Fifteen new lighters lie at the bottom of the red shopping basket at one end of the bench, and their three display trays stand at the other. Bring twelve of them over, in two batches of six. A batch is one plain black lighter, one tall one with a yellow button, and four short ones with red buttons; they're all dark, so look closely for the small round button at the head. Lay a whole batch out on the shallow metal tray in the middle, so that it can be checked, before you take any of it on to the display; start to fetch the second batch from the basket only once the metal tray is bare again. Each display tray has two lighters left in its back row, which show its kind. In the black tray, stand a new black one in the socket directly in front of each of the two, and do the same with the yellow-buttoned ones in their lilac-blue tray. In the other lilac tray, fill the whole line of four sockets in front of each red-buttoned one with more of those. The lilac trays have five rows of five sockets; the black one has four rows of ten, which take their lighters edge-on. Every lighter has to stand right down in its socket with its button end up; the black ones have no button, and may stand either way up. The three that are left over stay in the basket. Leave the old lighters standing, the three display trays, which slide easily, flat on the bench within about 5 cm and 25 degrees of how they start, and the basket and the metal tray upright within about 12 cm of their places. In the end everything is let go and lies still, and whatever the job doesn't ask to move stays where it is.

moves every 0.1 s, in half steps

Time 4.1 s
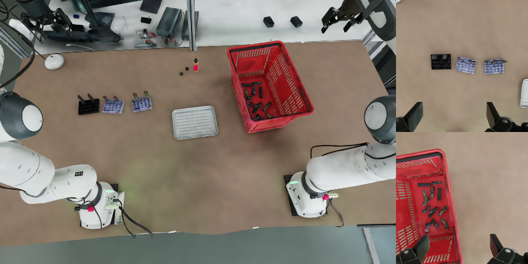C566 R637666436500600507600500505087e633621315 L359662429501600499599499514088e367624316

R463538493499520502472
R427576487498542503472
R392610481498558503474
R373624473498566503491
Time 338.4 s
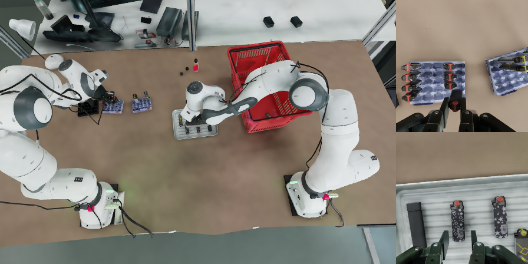C566 R496787393500600500400500492035e597664365 L373769420518598509598482495020e369628325

R505500498 L499496497
R505500498 L499496497
R504500497
R505500496
R505500496
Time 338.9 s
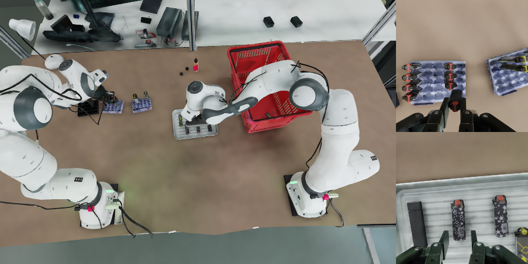C566 R496787393500600500400500492035e598664365 L373769420518598509598483496020e369628325

R504500497
hold
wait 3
R500504500 L490496492
R501508498 L483494486
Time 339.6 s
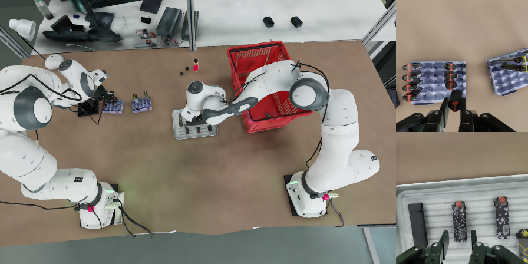C566 R497787393501600500400501492035e598664365 L373769420518598509598483496020e369628325

R501512498 L483496486
R500516500 L488496484
R497516501 L495504488
R495518504 L500512491
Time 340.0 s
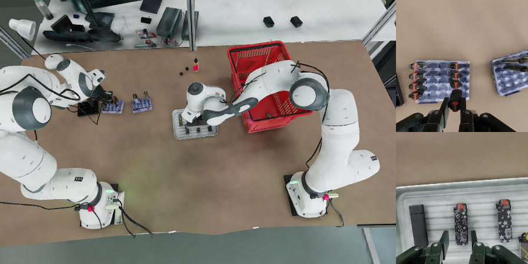C566 R497788392501600500400501491035e598664365 L371768420517598509598483497020e368627324

R495518504 L501518494
R493520505 L501524498
R493518505 L501528498
R491516504 L502532501
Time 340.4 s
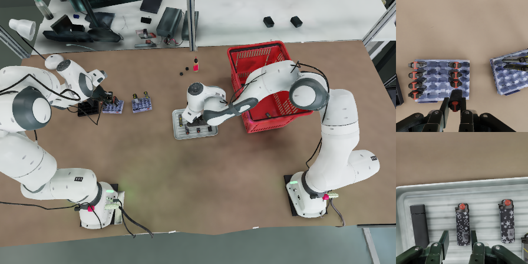C566 R498789392502600500400502491035e598665366 L371769419517598509598483497020e368627325

R489516503 L502536501
R489514503 L501538503
R489514503 L500536504
R489514503 L500536504
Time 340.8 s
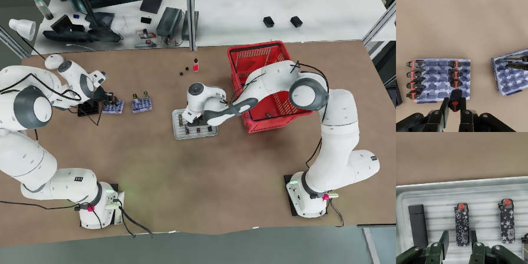C566 R498790392501600500400501491035e598665366 L371771419517598508599483497020e368628326

R492510502 L500532504
R493506501 L500530504
R492500502 L500530504
R494496503 L500528504
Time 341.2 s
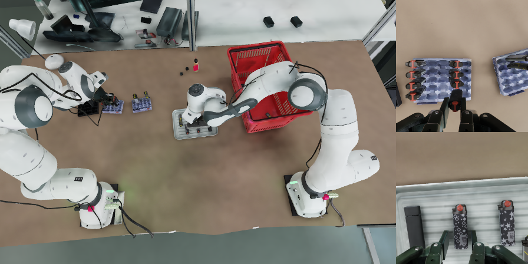C566 R497791392500600500400500491035e597666366 L371772419517598508599483497020e368628327

R495498504 L500528504
L500526504
L498526503
L497524505
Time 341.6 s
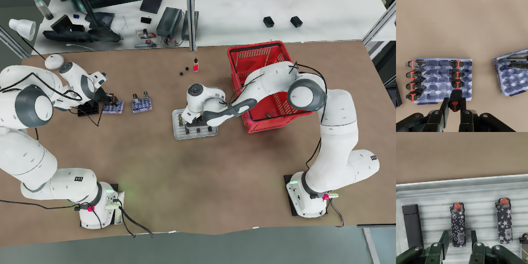C566 R496791393500600500400500492035e597666366 L370772419517598508599484497020e368629327

L495524504
L495524504
L494524506
L494524506
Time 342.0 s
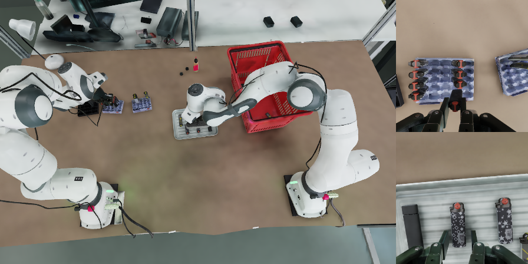C566 R496791393500600500400500492035e597666366 L369773419517598508599484497020e368629327

L496524507
L498526508
L501526507
L501528507
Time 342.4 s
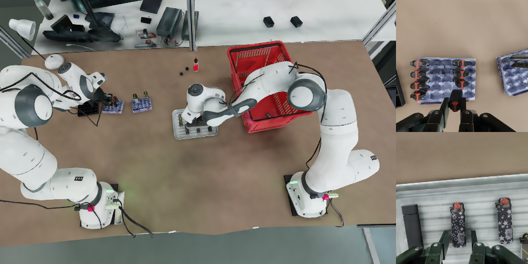C566 R496791393500600500400500492035e597666366 L369773418517598508599484497020e367629327

L502530508
L504530509
L504528509
L504526509
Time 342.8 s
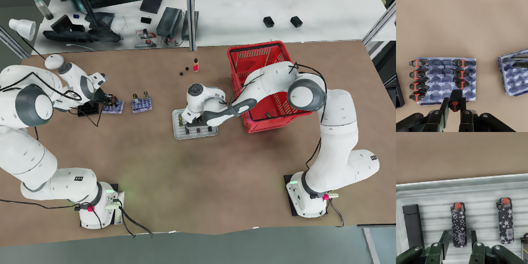C566 R497791393500600500400500492035e597666366 L369774418516598508599484497020e367629328

L502524508
L502524508
L502522508
L503516506
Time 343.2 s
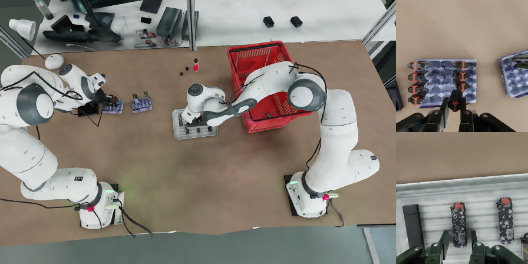C566 R497791393500600500400500492035e597666366 L369775419517598509599483496020e367630329

L503512504
L503512502
L503512502
L503512502
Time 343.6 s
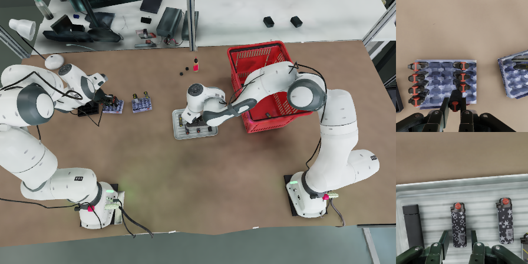C566 R496791393500600500400500492035e597666366 L369775420517598509598483496020e367630329

L504512500
L503512499
L503512499
L503512499
L503512499
L503512499
L501502498
L501494498
L501490498
L501488498
L502488497
L504488497
L508488498
L510488499
L513488498
L513490498
L510490499
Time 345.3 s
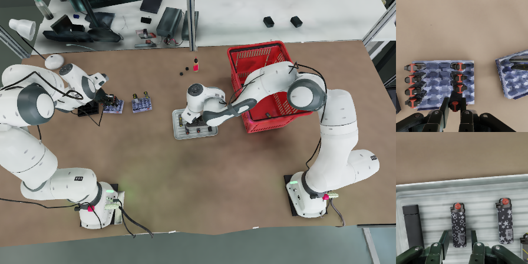C566 R496791393500600500400500492035e597666366 L370775420518598509598483495020e368630329

L508492498
L505492498
L505492498
L504494500
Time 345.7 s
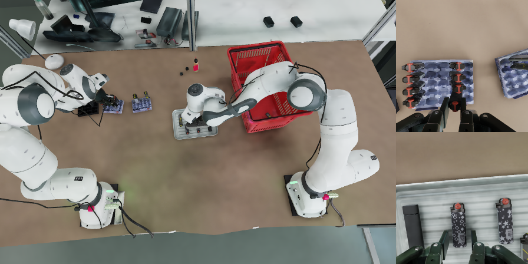C566 R496791393500600500400500492035e597666366 L370776420518598509598483495020e368630330

L504496500
L504496500
L503496499
hold
L501498498
L500498500
L498498499
L496498500
L494498499
L493500501
L491500500
L490500501
L491500500
L493502501
L495500502
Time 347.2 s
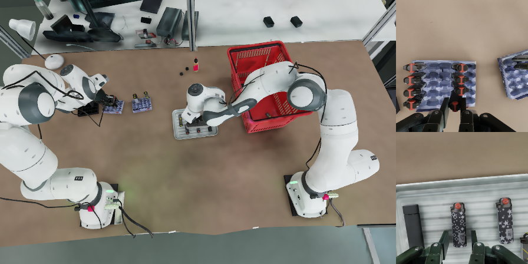C566 R497791393500600500400500492035e597666366 L370777419518598508598483495020e367631331

L496498503
L498498503
L497496501
L497496501
L497496501
L497496501
L497496501
L497496501
L497496501
L497496501
L497496501
L497496501
L500496500
hold
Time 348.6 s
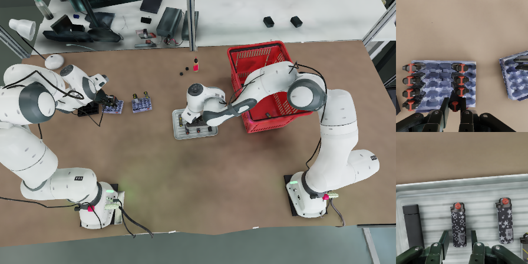C566 R496791393500600500400500492035e597666366 L369777420518598509598483496020e367631331

L500496500
L500496500
R501500498500498500464 L501498498501502503490
R501498498500498500464 L500500496499506506490
R501500498500498500466 L503502495498506512490
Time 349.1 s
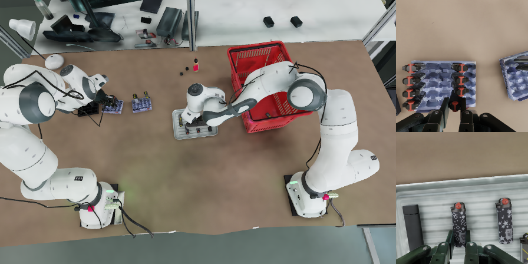C566 R496791392500600500400500492019e597666366 L369777420517598509598483495020e368631331

R500500500500498500480 L505504496497504517490
R485454503497504505480 L507506495496502520490
R468406508494512510480 L510506494497500521490
R441374515486530524490 L508508493497500521490
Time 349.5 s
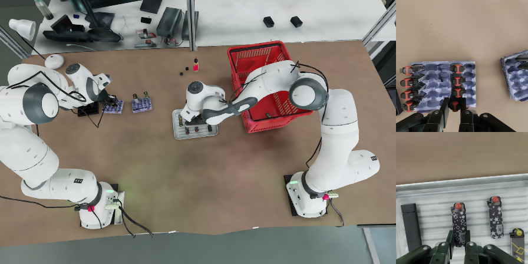C566 R493785393496600498400496495019e598665366 L370777420510599508599491493020e370631331

R425358520477548533490 L507510492497500519490
R416358524471558536490 L505512491497498517490
R407364524466564541490 L500514491497498514490
R402376521462564540490 L499514490498498512490
